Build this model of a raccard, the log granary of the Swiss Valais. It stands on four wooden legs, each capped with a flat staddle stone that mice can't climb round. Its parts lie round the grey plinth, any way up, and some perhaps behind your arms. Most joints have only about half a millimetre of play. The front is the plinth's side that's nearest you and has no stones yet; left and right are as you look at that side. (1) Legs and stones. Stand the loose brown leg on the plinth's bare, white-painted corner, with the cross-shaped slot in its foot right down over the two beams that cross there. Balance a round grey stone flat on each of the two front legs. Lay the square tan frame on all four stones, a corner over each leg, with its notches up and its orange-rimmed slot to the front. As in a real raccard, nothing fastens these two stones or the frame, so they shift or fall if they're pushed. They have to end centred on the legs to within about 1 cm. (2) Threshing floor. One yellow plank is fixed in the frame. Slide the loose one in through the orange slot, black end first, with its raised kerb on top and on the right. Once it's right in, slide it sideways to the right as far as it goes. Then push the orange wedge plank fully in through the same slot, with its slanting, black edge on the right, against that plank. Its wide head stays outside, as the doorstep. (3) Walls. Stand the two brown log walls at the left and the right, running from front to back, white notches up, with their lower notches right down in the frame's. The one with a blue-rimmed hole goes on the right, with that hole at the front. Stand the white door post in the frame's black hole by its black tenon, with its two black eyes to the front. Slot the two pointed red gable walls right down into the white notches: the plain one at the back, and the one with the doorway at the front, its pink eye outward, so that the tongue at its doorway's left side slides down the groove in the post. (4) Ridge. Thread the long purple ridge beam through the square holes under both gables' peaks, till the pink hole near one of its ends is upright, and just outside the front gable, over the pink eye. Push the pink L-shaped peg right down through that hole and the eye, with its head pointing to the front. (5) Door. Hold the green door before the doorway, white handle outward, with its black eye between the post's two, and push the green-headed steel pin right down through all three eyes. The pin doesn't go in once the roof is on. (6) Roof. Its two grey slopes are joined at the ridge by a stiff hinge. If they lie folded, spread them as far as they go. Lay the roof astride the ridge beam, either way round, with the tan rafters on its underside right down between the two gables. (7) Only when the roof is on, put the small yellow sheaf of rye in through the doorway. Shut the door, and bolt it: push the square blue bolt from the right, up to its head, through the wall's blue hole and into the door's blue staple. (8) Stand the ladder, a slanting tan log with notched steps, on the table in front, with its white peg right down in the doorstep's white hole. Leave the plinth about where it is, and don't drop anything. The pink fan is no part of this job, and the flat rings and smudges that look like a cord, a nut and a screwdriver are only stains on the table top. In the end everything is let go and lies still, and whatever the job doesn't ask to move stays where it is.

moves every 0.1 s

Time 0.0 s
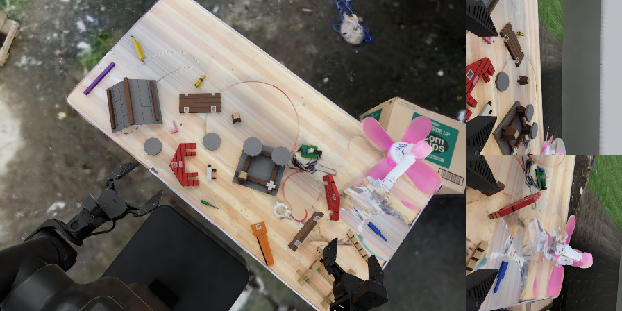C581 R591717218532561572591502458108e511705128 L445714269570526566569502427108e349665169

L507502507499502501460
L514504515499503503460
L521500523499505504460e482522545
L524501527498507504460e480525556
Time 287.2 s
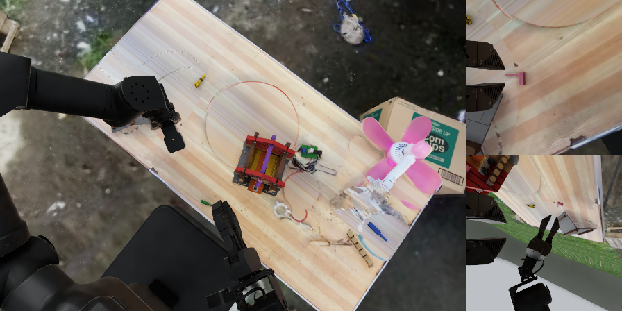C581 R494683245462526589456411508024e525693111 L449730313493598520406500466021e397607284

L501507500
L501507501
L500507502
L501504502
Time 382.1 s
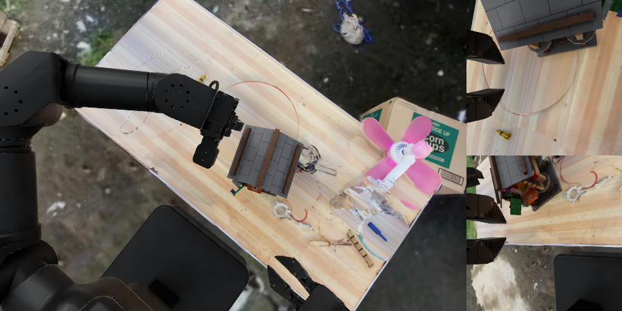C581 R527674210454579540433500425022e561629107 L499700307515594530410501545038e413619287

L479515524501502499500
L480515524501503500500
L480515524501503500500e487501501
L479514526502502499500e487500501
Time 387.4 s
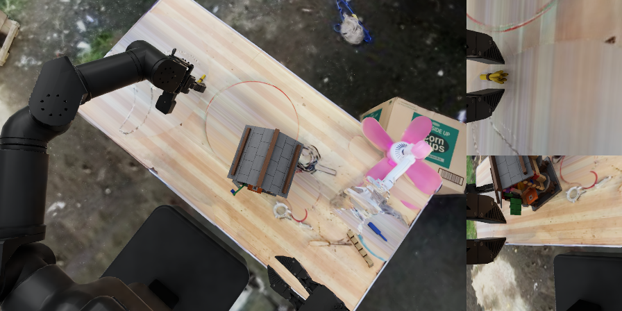C581 R527674210454579540433500425022e561629107 L470744355523591533419499558038e411638289

L500506501
L499503500
L499501500499500500461
L500501500499500500461
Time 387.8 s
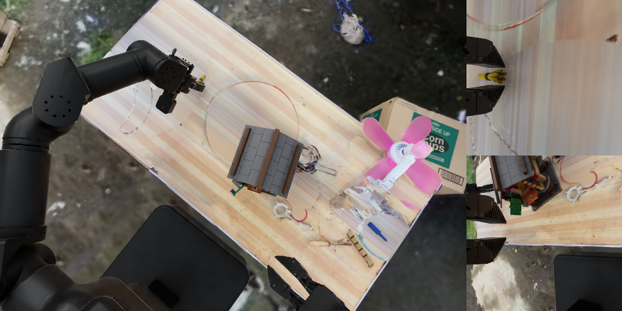C581 R527674210454579540433500425022e561629107 L470745355524591533419500558027e412639289

L500501500500500500473
L499502499500500500480
L499502499500500500480
L498502500500500501480
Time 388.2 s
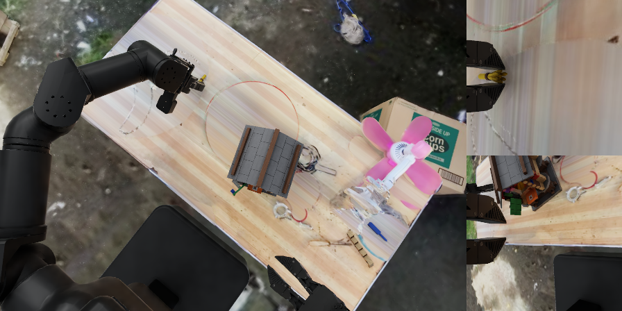C581 R527674210454579540433500425022e561629107 L470745355524591533419500559021e412639289

L498502500
L498502500
L498502499
L498502499
L499502499
L499502499
L498502499
L498502499
L499502499
L499502499
L499502499
L499502499
L499502499
L499502498
L499501498
L499491499500499499490
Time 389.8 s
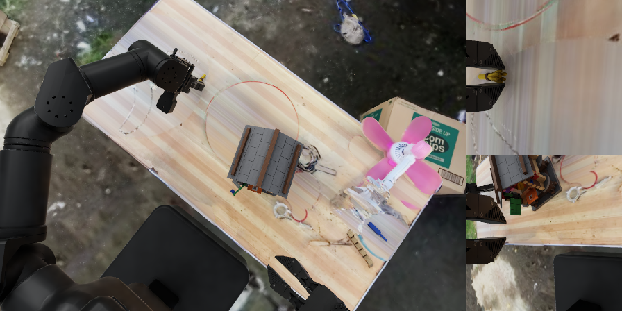C581 R527674210454579540433500426022e561629107 L470745355523591533419499559021e412638289

L499481500500498498490
L502468501501502497490
L506461498501505497490
L506463496501505497490
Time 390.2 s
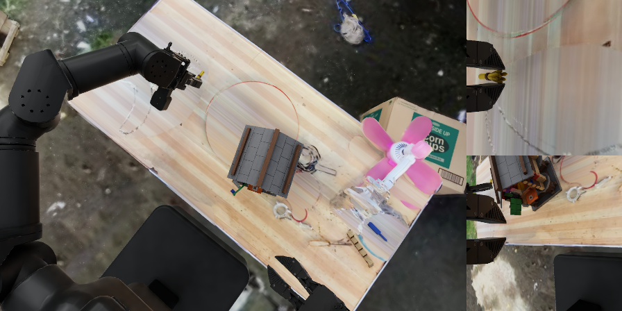C581 R527674210454579540433500426022e561629107 L470734354526591533421501561021e406632289

L506464495501507497490
L504463494500508497490
L505460494500508496490
L504473497501505497490
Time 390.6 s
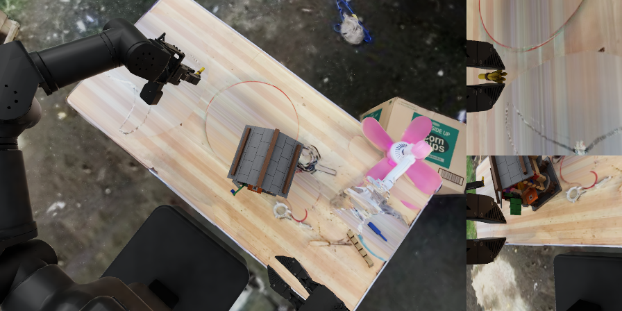C581 R527674210454579540433500426022e561629107 L471721351532590529428503569021e400625289

L505473495501506497490
L505468490501509496490
L506460490501509495490
L505474493500506497490
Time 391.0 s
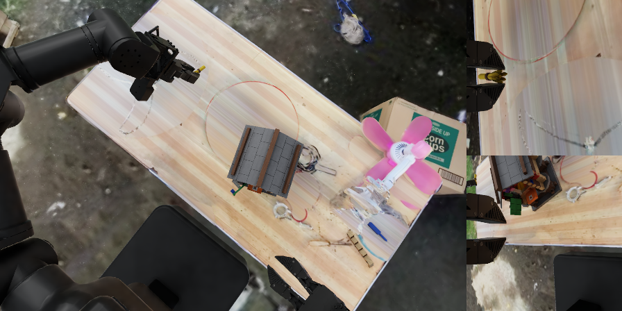C581 R527674210454579540433500426022e561629107 L472710348539588526436506577021e394620288

L507478488501507497490
L507476479501509496490
L510470474501511495490
L508480485501507497490e490489495
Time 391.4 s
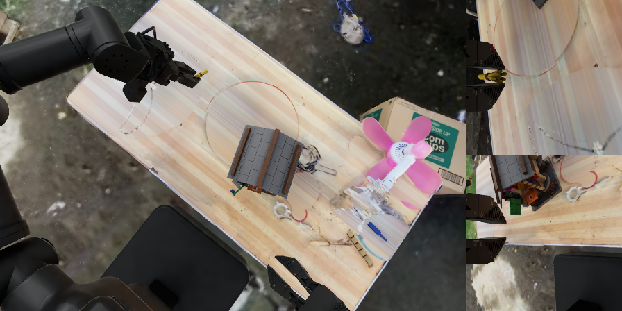C581 R527674210454579540433500426022e561629107 L474702340545587521446507584021e388618286

L508485482500507496490e490491496
L507486473501510496490
L509483468501512496490
L508487480500508497490
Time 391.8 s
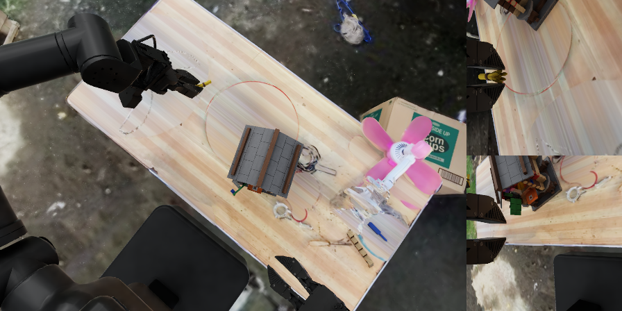C581 R527674210454579540433500426022e561629107 L477698330551585515459509591021e383615284

L509488479500508496490
L509489471501510496490
L511488465501512495490
L512489465501513494490
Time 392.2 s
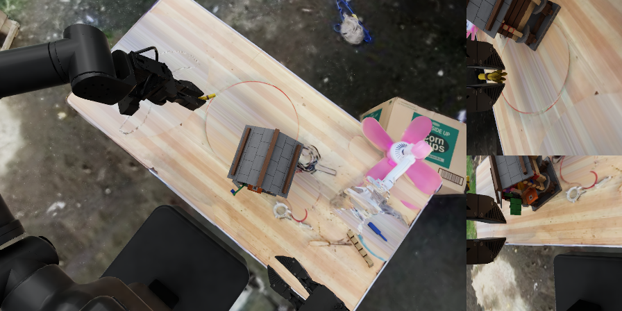C581 R527674210454579540433500426022e561629107 L480695318557582507473511596021e379616283

L511491465501513495490
L511492465501512495490
L512492466501512495490
L511494465500513495490
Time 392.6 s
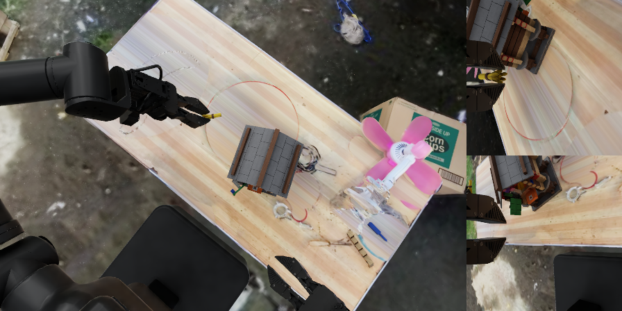C581 R527674210454579540433500426022e561629107 L484694306562579498489511599021e375617282

L511494466500513495490
L510495466501512495490
L510496464501512495490
L510498463500513495490
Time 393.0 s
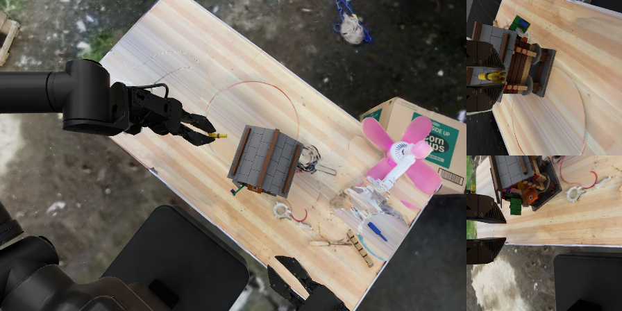C581 R527674210454579540433500426022e561629107 L488692292565575487508510599021e373619282

L510499464500512496490
L509499464500512496490
L510498463500513495490
L506498476500508497490
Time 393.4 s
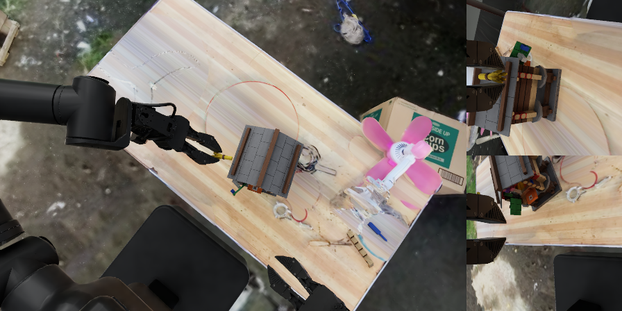C581 R527674210454579540433500426022e561629107 L492692276566571475527509596021e374620282

L506499476500507498490
L509499469501510496490
L510500462501512496490
L506500476500507498490
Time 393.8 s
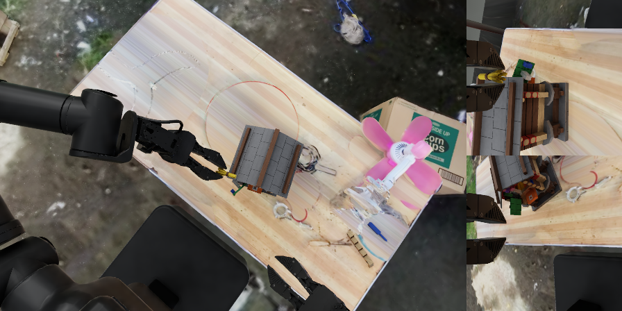C581 R527674210454579540433500426022e561629107 L495693265565568467539507592021e376620283

L506499476500507498490
L508500469500509496490
L509501462500511496490
L505501477500507498490
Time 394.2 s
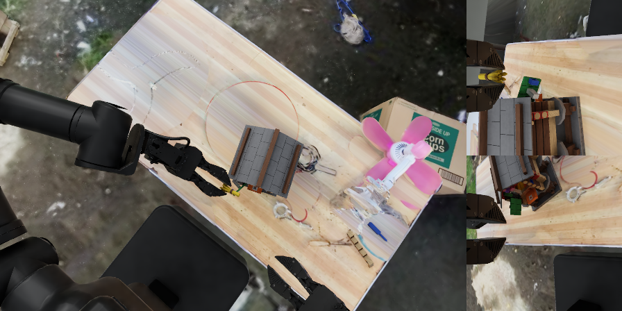C581 R527674210454579540433500426022e561629107 L498694255564566460549505587021e380620284

R497504503 L506501477500507498490
R495508505 L509503470500508497490
R493510504 L509505462500510497490
R495507501 L505502477500506498490
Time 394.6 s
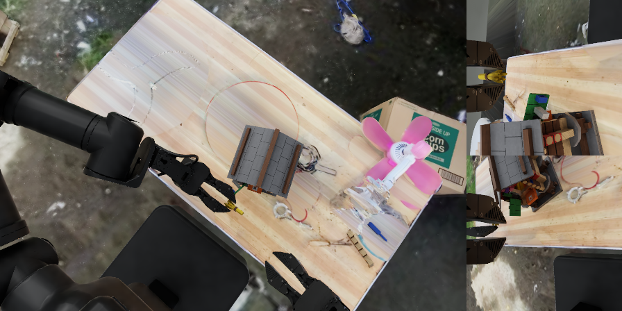C581 R526676212455579541433500426022e562630110 L501696243561564453559503581021e386620286

R492512504 L505507480500505498490
R489517508 L507512479501506497490
R487518506 L504514476500506498490
R493510503 L502508487
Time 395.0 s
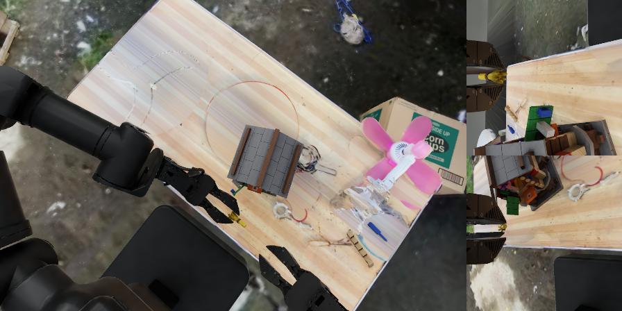C581 R522682215455579541433500426022e564632113 L503700235559563449564501576021e392621288

R493509503 L501506491499502499490
R493511505 L503506492500502499490
R492512503 L502508492
R493510502 L502506494500502499490
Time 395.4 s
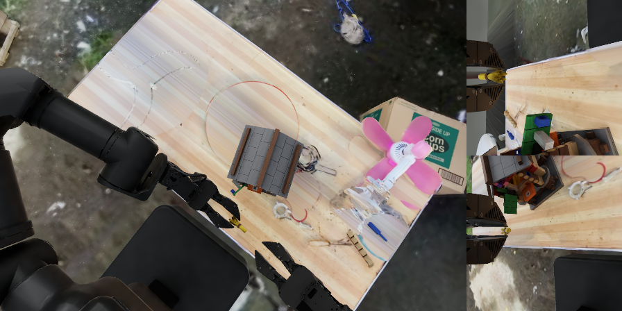C581 R520685217455579541433500426022e565633115 L504703232558562448566501575021e394623288

R494507502 L501504496
R495506502 L501501498
R496506502
R496506502 L502499501
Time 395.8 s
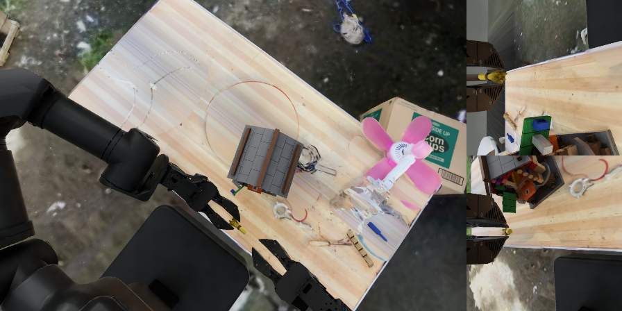C581 R519688218454579541433500426022e565635117 L504704231558562447567501574021e395623288

R496506502 L502499501
R496505501 L501498500
R498503500
R499502499
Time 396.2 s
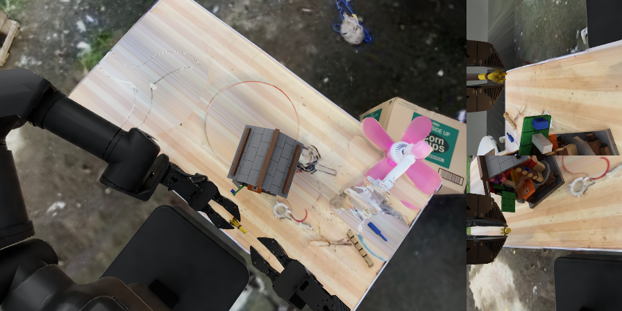C581 R518689219454579541433500426022e566635118 L504704231558562447567501574021e395623288

hold
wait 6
R495507505
R491514510
R492511506
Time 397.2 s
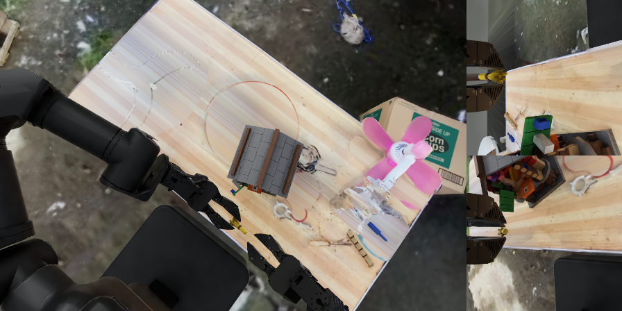C581 R516692221454579541433500425022e567637121 L504703231558562447567501574021e395623288

R494509505499499500500
R495510506
R493511505
R495510504
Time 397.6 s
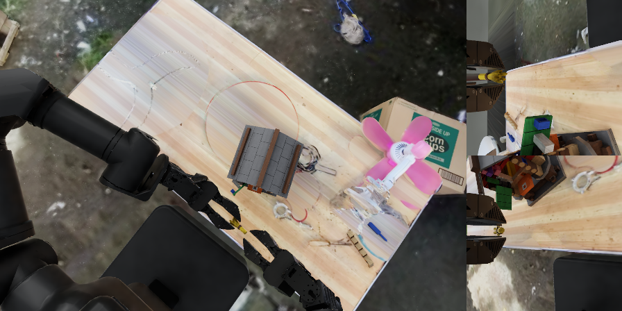C581 R513696223454579540434500425022e567639124 L504703231558562447567501574021e395623288

R496507504
R497506503
R497506503
R497506503
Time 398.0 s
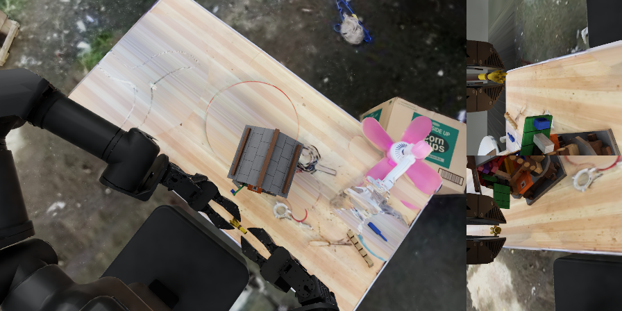C581 R512699224454579540434500425022e567641126 L504703231558562447567501574021e395623288

R497506503
R498504502
R499502501
hold
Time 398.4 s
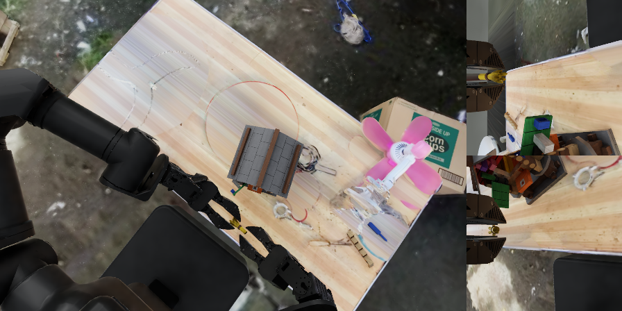C581 R511700225454579540434500425022e568642127 L504703231558562447567501574021e395623288

R501500500500499500478
R501500500500499500477
R500500501500500500485
R500500500500500500491
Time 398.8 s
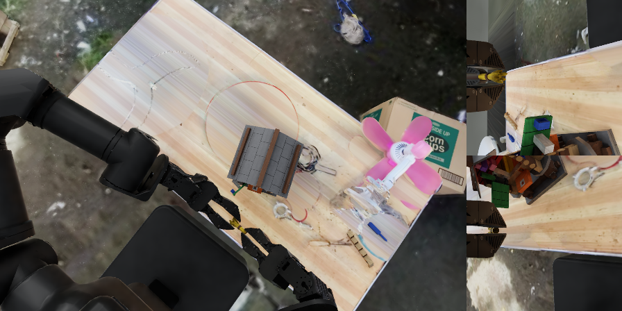C581 R511700225454580540435500424009e568642128 L504703231558562447567501574021e395623288

R500500500500500500491
R500500500500500500491
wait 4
L500500500500500500522
L500500500500500500522
L500501500500500500519
L500501500500500500507
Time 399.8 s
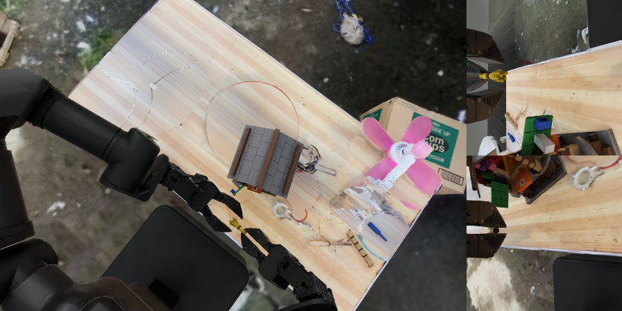C581 R511700225454580539435500424009e568642128 L504703231558562447567500574041e395623288

hold
hold
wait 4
L498499502
L496496504
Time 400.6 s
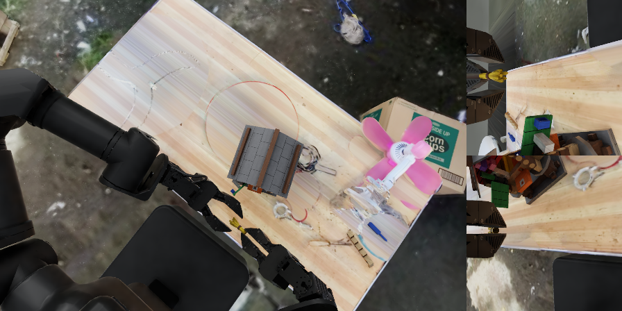C581 R511700225454580539435500424009e568642128 L504703232558562447567501574042e394623288

L492492507
L490490508
L487487510
L485485512
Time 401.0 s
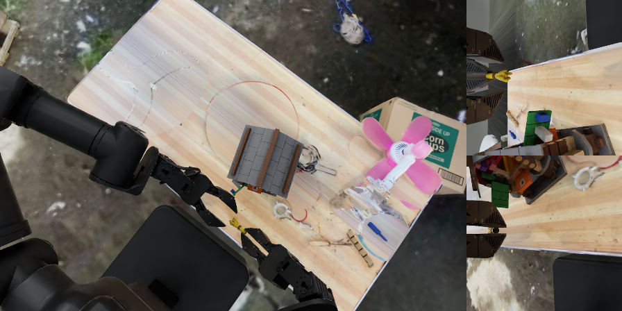C581 R511700225454580540435500424009e567642127 L499699236558562447567501574042e387622287

R501505505502507501491 L489481516503500500500
R502511510505514502491 L492478519506501500500
R501514508505515502491 L502474521511502499500
R500514505504515502491 L511473523515502499500
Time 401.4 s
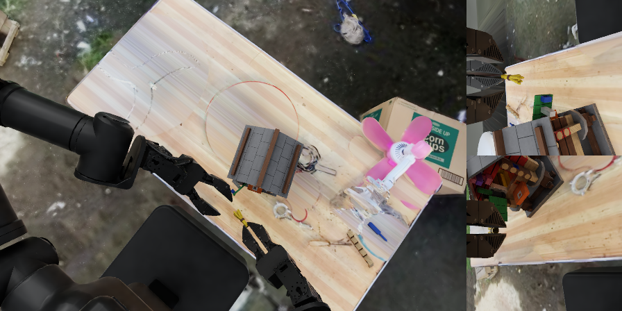C581 R513704230462575554421504439009e567643124 L498691244557568453568493573042e382617285

R499509502502510502491 L511481515511502499500
R499509502502511502491 L511481516512502499500
R501510507505516502491 L511480520516502500500
R499512504505517502491 L515473522518502499500
